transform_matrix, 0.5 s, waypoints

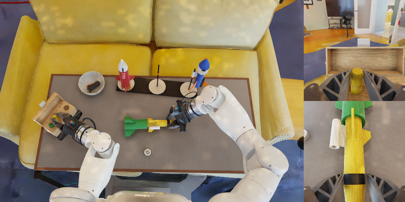R 426 -74 238, -11 58 -81, 99 11 -5, 30. L 403 425 298, 47 85 -24, 87 -49 -3, 17. Camera -14 3 1459, 41 0 -91, 5 -100 2
right matrix: -0.056 0.993 -0.106 0.426 0.806 0.108 0.582 -0.074 0.589 -0.053 -0.807 0.238; gripper: 0.030
left matrix: 0.138 0.873 0.467 0.403 0.199 -0.486 0.851 0.425 0.970 -0.025 -0.241 0.298; gripper: 0.017

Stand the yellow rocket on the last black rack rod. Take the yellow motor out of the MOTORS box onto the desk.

right matrix: -0.065 0.994 -0.091 0.435 0.802 0.106 0.588 -0.116 0.594 -0.035 -0.803 0.292; gripper: 0.000
left matrix: 0.158 0.862 0.481 0.402 0.221 -0.506 0.834 0.419 0.962 -0.025 -0.270 0.349; gripper: 0.000
